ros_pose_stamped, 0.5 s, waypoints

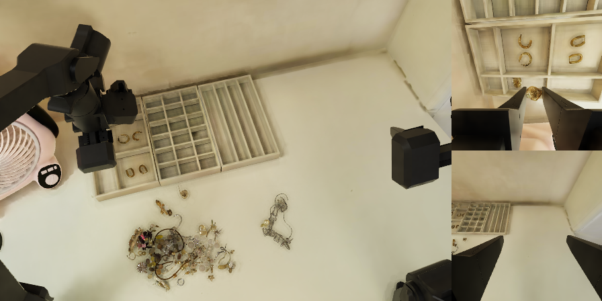R 191 -268 289, 76 15 -64, 20 -98 0, 86. L 348 230 63, 13 4 -99, -98 -16 -14, 19. Camera -60 16 721, 48 -4 -88, -8 -100 0
right_pose: {position: {x: 0.1912, y: -0.2677, z: 0.2892}, orientation: {x: -0.900, y: -0.090, z: -0.424, w: 0.043}}
right_gripper: {position: 0.0860}
left_pose: {position: {x: 0.3478, y: 0.2303, z: 0.0628}, orientation: {x: -0.761, y: 0.645, z: -0.037, w: 0.057}}
left_gripper: {position: 0.0187}

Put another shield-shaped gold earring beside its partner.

right_pose: {position: {x: 0.1911, y: -0.2676, z: 0.2893}, orientation: {x: -0.900, y: -0.090, z: -0.424, w: 0.043}}
left_pose: {position: {x: 0.3590, y: 0.2412, z: 0.0215}, orientation: {x: -0.765, y: 0.640, z: -0.039, w: 0.059}}
left_gripper: {position: 0.0150}
